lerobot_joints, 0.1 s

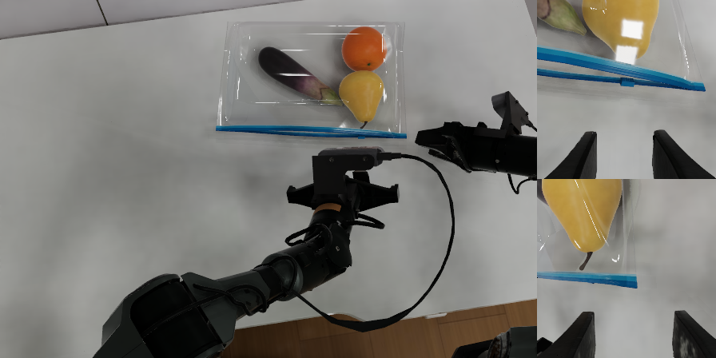R joints -30 113 -45 80 53 -72, 354 -292 73, 47 64 -60, -17 -60 -78, 41. L joints -63 133 -82 -80 -29 34, 331 -157 80, 71 -40 -58, -25 -91 33, 29. Camera 18 22 1015, 32 -5 -95, -16 -99 0
{"right_j1.pos": -29.9, "right_j2.pos": 113.4, "right_j3.pos": -44.8, "right_j4.pos": 80.3, "right_j5.pos": 52.8, "right_j6.pos": -72.0, "right_grip.pos": 41, "left_j1.pos": -63.1, "left_j2.pos": 133.4, "left_j3.pos": -82.3, "left_j4.pos": -80.5, "left_j5.pos": -29.4, "left_j6.pos": 33.8, "left_grip.pos": 29}

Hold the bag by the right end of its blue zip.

{"right_j1.pos": -29.7, "right_j2.pos": 115.5, "right_j3.pos": -46.4, "right_j4.pos": 81.5, "right_j5.pos": 54.6, "right_j6.pos": -73.0, "right_grip.pos": 41, "left_j1.pos": -63.7, "left_j2.pos": 135.4, "left_j3.pos": -85.2, "left_j4.pos": -81.8, "left_j5.pos": -30.8, "left_j6.pos": 34.5, "left_grip.pos": 29}
